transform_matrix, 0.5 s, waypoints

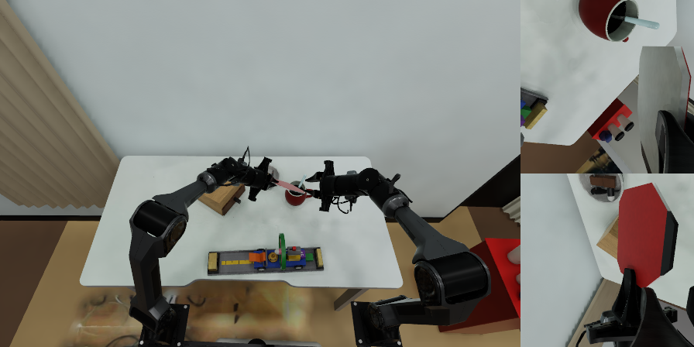R 342 -125 337, 44 55 -71, -89 13 -44, 27. L 399 -18 273, 29 -65 -71, 68 -38 63, 5. Camera -110 18 1065, 57 1 -82, 0 -100 -1
right matrix: 0.149 -0.885 0.440 0.342 -0.825 0.135 0.549 -0.125 -0.546 -0.445 -0.710 0.337; gripper: 0.027
left matrix: 0.669 0.684 0.292 0.399 0.665 -0.375 -0.646 -0.018 -0.332 0.626 -0.706 0.273; gripper: 0.005

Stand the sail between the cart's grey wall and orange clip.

right matrix: 0.313 -0.853 0.417 0.362 -0.849 -0.055 0.525 -0.129 -0.425 -0.519 -0.742 0.334
left matrix: 0.856 0.084 0.510 0.397 0.381 -0.770 -0.512 -0.019 0.350 0.632 -0.691 0.264; gripper: 0.000
